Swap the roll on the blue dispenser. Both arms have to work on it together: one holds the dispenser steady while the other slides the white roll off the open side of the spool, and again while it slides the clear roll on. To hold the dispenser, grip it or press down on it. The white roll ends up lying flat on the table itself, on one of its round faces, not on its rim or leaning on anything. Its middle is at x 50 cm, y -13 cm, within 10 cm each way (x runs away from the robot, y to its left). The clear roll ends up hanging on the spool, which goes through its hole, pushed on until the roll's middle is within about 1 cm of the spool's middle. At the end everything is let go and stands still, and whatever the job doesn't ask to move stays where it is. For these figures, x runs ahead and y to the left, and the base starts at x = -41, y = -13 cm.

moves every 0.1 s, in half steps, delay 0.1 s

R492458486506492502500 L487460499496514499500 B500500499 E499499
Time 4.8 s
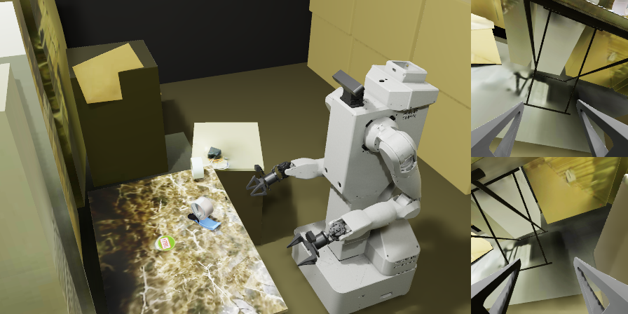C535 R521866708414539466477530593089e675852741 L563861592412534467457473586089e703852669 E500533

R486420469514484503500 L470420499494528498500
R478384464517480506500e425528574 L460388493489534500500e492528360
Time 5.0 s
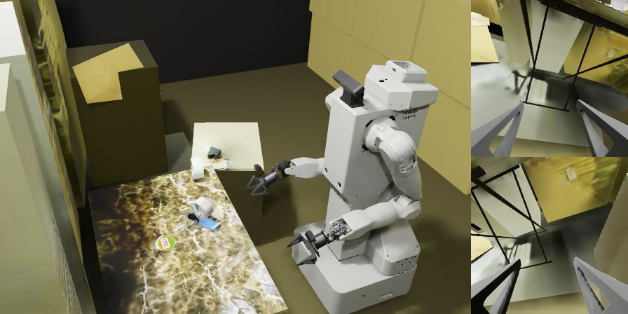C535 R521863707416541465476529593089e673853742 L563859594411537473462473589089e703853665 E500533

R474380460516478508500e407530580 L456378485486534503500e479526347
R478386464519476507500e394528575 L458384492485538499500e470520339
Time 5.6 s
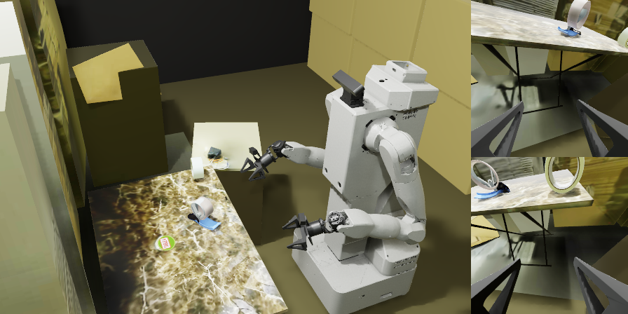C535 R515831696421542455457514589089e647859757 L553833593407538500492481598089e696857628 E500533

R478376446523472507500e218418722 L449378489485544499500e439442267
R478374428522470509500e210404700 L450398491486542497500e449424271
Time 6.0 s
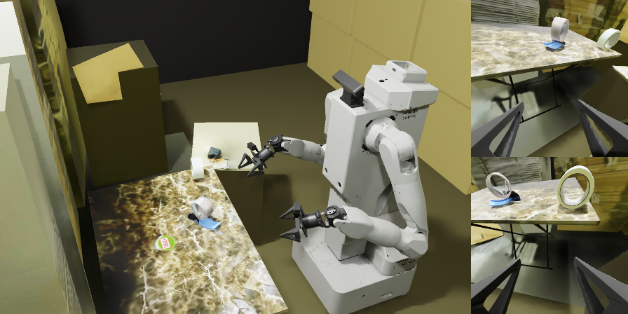C535 R513822691423541451451511586089e628857772 L548819593409538514510486599089e689853603 E500533

R482392397518472515500e241400600 L445430487486542497500e451386293
R482408390513474518500e267404572 L442438484484542496500e450374301
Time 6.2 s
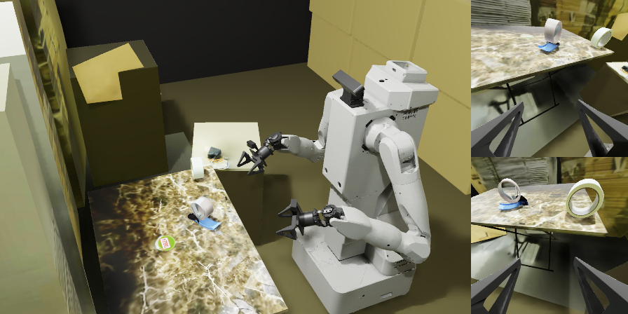C535 R513816685426541447446509583089e616854778 L545815594411539521518488598089e687848592 E500533

R481424386508478518500e295412544 L441444482484542496500e450366312
R481442381504480519500e322422522 L439452481486540497496e447360326
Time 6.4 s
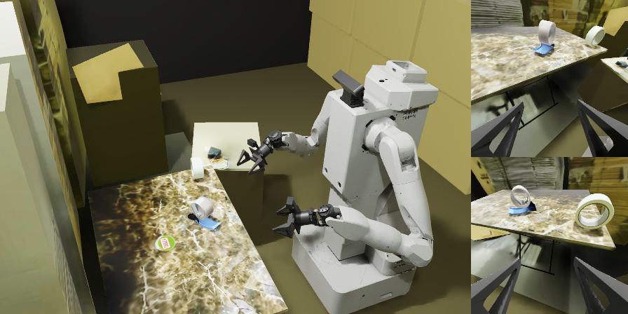C535 R513810678427539443441506580089e604850781 L542813594413541528526490596089e685842581 E500533

R480458379499484519500e347432504 L438458476486540497500e443360341
R482466380495486518500e368442488 L437464474486538497500e438362359
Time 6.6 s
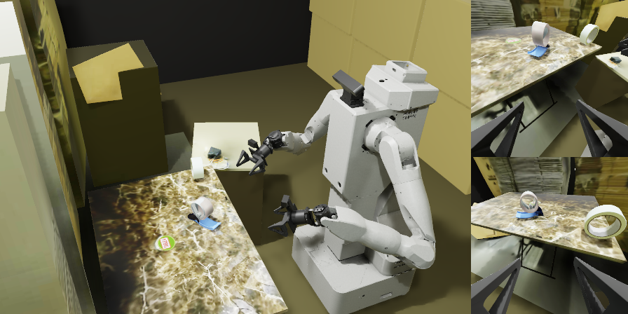C535 R513806671429536440437504577089e594847782 L538811595416542535535492593087e682835571 E500533

R483476410497490514500e397450495 L451470473488528498500e454384390
R483480414495492513500e415460482 L451472471489526500500e451396411
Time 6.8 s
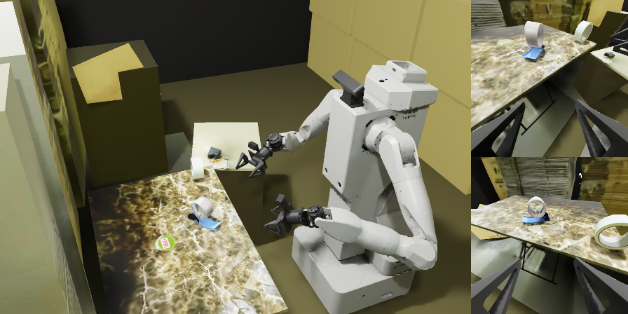C535 R512804660430532436433502574089e584842781 L534810595422545543545493589085e677826561 E500533

R485482417492492514500e432474470 L451474473489526500500e445412430
R485484426493492512500 L451476477491524501500e443430448
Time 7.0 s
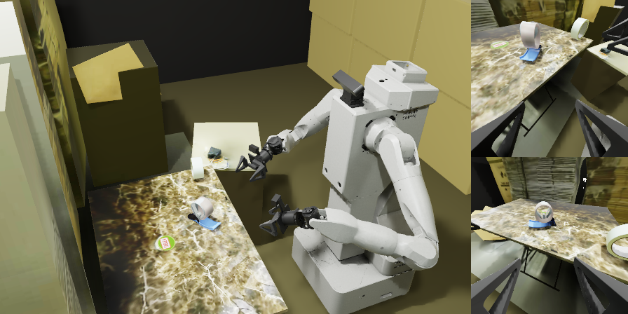C535 R511802652431528433431501572089e577840779 L531810593426547548552495585085e674819555 E500533

R487490455495496509500 L460476482493518502500e453448465
R493496463496498505500 L464478486493516502495e457458473
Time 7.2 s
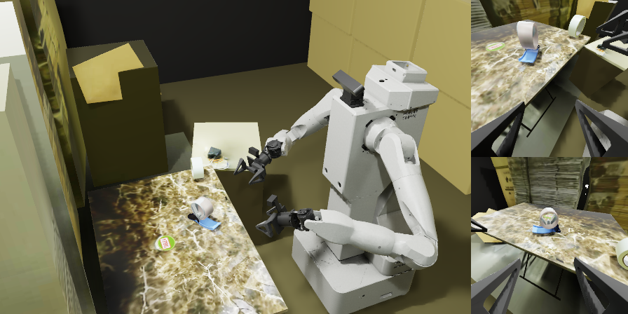C535 R510801648431525432430500571089e574839777 L528810593429548551556496583085e671815552 E500533

R495502464496498505500e479492483 L469476486495512502495
R497504463497496503500e478490485 L473476487496508505500
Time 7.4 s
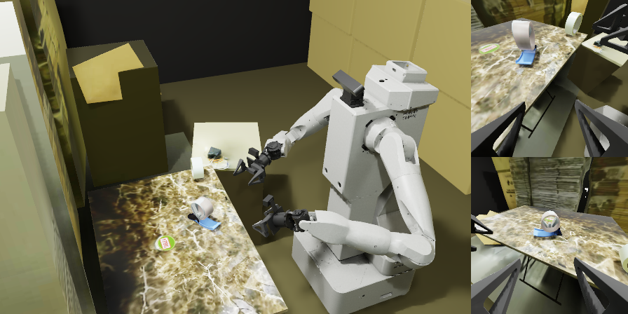C535 R510801645431523431429500571089e573839775 L526810592432550554561497579082e667812550 E500533

R491494473496498505500 L479482494499508504500
R491496479 L483490500499508502500
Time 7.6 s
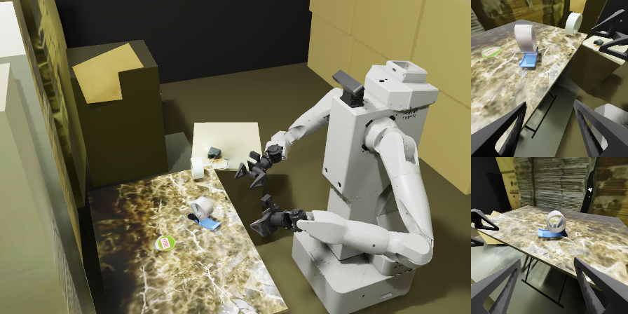C535 R511801641432521429428500569089e571838773 L524808591433550555563498578080e665810549 E500533

R494500481497498501500 L485490501e482482491
R499504480 L485486501499504502500e485480490
